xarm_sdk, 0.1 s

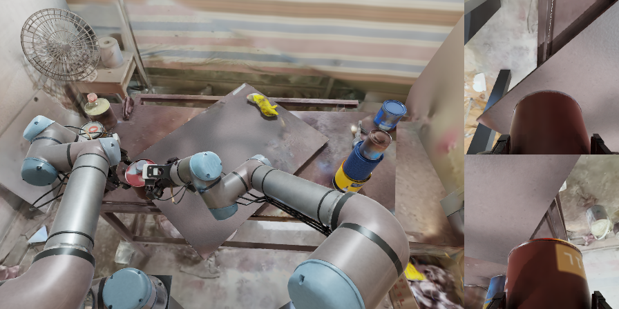R 333 286 241, 24 66 -71, -94 34 0, 84. L 346 364 242, 0 -61 -79, 100 0 0, 81. Camera -122 34 1061, 57 -1 -82, 2 -100 3
right.set_servo_cartesian([333.2, 286.4, 240.7, -179.9, 44.5, -110.0])
right.set_gripper_position(815)
left.set_servo_cartesian([346.4, 363.7, 241.9, 179.8, 37.5, 89.9])
left.set_gripper_position(783)

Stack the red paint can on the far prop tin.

right.set_servo_cartesian([340.7, 308.3, 259.6, -179.9, 44.8, -110.0])
right.set_gripper_position(740)
left.set_servo_cartesian([354.2, 383.7, 260.6, 179.8, 37.6, 89.8])
left.set_gripper_position(735)
